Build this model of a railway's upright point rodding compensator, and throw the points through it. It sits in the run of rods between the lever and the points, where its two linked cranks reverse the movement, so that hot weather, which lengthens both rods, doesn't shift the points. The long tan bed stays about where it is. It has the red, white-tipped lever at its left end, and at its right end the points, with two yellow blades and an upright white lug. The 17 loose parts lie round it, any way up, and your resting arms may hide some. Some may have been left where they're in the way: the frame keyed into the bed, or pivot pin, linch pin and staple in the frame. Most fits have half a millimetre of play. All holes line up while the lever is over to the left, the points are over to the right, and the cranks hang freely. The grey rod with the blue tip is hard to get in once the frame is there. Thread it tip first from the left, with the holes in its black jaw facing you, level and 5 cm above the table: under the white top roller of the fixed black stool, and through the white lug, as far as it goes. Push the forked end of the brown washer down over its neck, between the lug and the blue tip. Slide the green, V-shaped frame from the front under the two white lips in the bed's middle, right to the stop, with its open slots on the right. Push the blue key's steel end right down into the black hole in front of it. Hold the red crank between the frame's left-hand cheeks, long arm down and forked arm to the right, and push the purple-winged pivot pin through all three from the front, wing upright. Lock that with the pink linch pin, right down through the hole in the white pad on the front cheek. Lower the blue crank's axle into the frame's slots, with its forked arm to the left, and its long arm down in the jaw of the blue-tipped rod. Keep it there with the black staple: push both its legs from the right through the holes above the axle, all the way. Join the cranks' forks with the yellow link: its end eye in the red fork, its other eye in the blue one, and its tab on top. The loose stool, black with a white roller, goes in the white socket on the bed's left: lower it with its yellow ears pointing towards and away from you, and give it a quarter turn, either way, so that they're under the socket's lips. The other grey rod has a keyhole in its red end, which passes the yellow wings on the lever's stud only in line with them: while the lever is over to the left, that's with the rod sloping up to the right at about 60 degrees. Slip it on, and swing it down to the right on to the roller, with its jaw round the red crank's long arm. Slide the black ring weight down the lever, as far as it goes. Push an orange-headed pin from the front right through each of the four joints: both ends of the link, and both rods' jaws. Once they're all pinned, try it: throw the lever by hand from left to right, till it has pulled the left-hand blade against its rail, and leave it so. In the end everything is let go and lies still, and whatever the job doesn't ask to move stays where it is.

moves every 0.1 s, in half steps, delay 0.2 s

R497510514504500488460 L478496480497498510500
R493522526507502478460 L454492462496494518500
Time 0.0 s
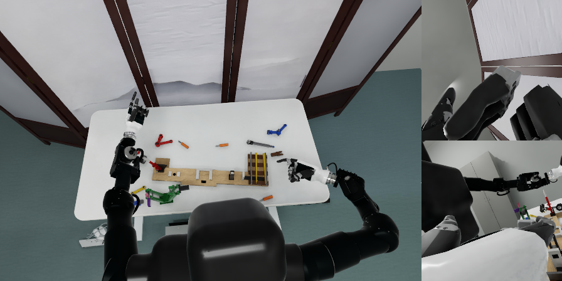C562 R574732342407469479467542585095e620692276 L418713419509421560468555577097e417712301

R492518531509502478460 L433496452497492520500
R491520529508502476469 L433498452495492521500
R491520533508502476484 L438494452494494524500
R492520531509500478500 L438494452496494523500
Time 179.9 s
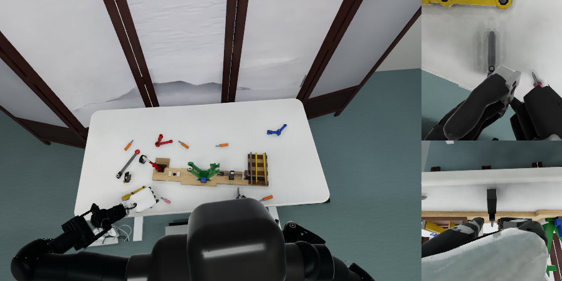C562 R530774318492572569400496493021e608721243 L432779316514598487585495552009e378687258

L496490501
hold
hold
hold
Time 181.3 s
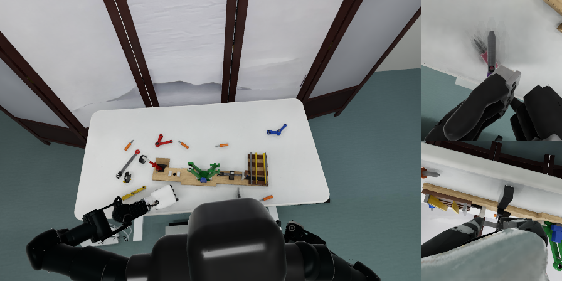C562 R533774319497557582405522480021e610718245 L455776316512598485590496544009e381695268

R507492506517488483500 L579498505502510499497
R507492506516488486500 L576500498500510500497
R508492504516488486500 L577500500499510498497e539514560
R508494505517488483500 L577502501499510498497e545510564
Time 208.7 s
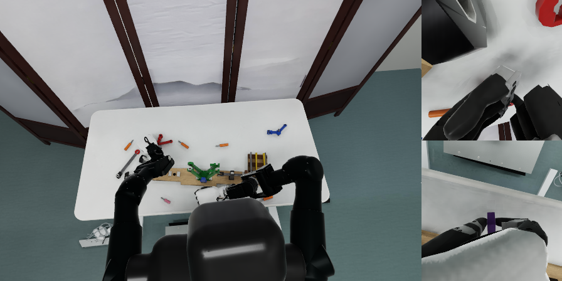C562 R492771318496600506405498468009e569678320 L431783398535580548430488571023e431701310

hold
L500482500
L500466500
L496452506
L492448507
L494466507
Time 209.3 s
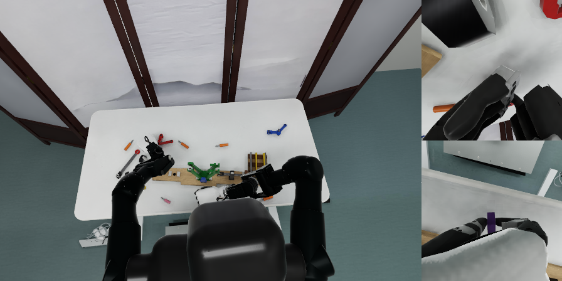C562 R492771318496600506405498468009e569678320 L432779397536581547431489571023e430698311

L494484507
L494496502
L496496501
L495496504
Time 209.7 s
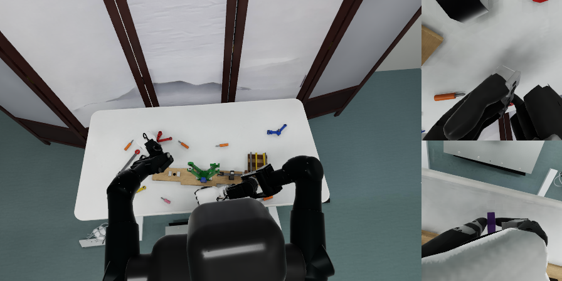C562 R492771318496600506405498468009e569678320 L432775398536580548431489571023e428693311

L495496504
L496498501
hold
hold
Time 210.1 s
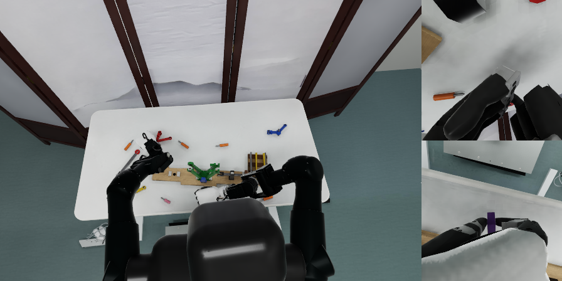C562 R492771318496600506405498468009e569678320 L431774398535580548430488571023e428693311

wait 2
L501492504500514511490
L504486505499526522490
L507484506500530523490
L509486507500530523490
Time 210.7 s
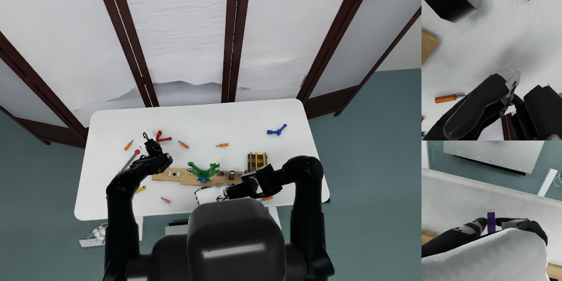C562 R492771318496600506405498468009e569678320 L432773399534582546436484576023e428692311

L508486505501530525490
L510486505501530525490e519478506
L512488504498530524490e521478505
L520486508498532524490
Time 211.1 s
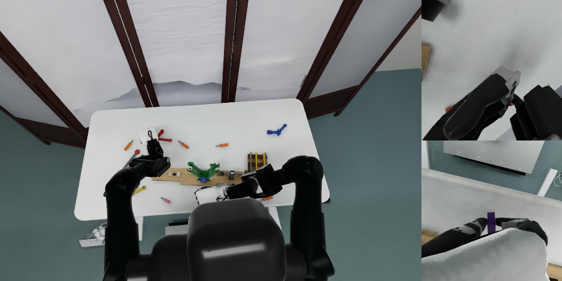C562 R492771318496600506405498468009e569678320 L433771399527588539458474587023e429689312

L518490504499532526490
L515494501499530526490
L516494498498530524490
L516494498499530526490
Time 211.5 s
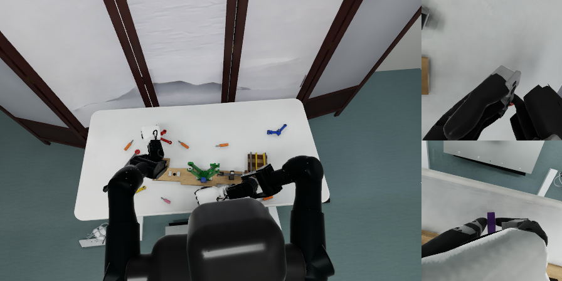C562 R492771318496600506405498468009e569678320 L435769400517593533485469594023e432685312

L515494499497528527490
L516496498497528527490
L512498498497528527490
L513500495497530527490
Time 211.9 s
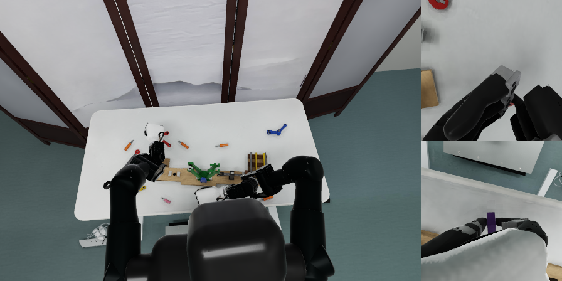C562 R492771318496600506405498468009e569678320 L437768399505595529511470595023e434683313

L511498494498528529490
L511498494498528529490
L511498496498528529490e504496501
L509500497500526530490e502498499
